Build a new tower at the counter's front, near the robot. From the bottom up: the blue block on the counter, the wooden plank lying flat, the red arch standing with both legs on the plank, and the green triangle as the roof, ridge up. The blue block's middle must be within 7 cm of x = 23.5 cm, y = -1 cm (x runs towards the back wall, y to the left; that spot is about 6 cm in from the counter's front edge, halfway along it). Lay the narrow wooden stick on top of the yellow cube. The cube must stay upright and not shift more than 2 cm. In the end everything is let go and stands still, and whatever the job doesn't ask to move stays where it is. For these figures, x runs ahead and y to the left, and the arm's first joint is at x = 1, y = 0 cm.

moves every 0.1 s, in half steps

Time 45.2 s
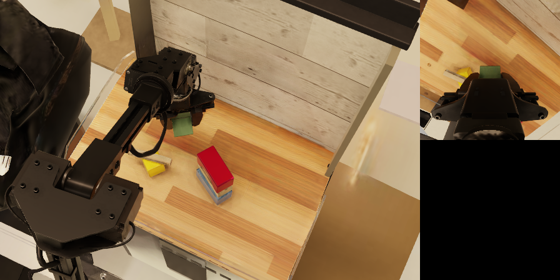C567 R490701346500600501402500482028

R545476444500482500490
R541482452502486498490
R536490457502486498490
R530490464502488498490
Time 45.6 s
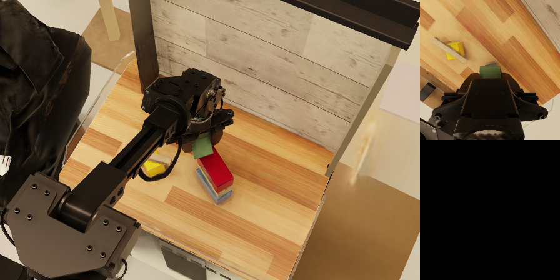C567 R497698336499600500406499466028

R527490469502490498490
R521492478502494498490
R517496479502494498490
R514500483502490498490
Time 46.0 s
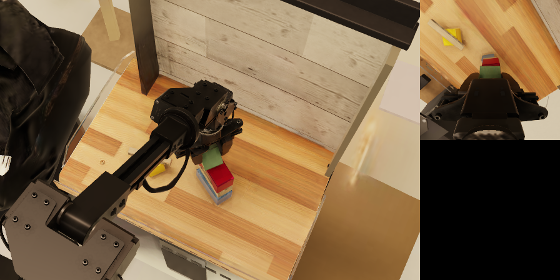C567 R500698332499600499409499459028

R514500485502490498490
R514500485502490498490
R514500485502490498490
R514500485502492498490
